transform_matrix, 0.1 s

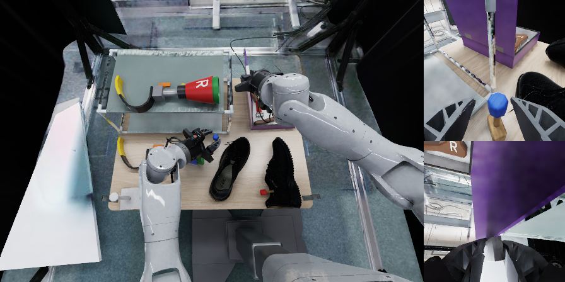R 586 79 251, 75 23 -62, -30 95 -1, 21. L 417 192 100, 55 -65 -53, -76 -64 0, 41. Camera 165 202 792, 32 0 -95, -1 -100 0
right matrix: -0.585 -0.300 0.753 0.586 -0.190 0.954 0.232 0.079 -0.788 -0.007 -0.615 0.251; gripper: 0.021
left matrix: 0.343 -0.764 0.546 0.417 -0.405 -0.645 -0.648 0.192 0.848 0.002 -0.531 0.100; gripper: 0.041

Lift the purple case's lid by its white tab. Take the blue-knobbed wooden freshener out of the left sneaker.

right matrix: -0.576 -0.307 0.757 0.588 -0.209 0.951 0.227 0.083 -0.790 -0.027 -0.612 0.251; gripper: 0.020
left matrix: 0.345 -0.764 0.546 0.418 -0.404 -0.645 -0.648 0.191 0.847 0.003 -0.531 0.100; gripper: 0.042
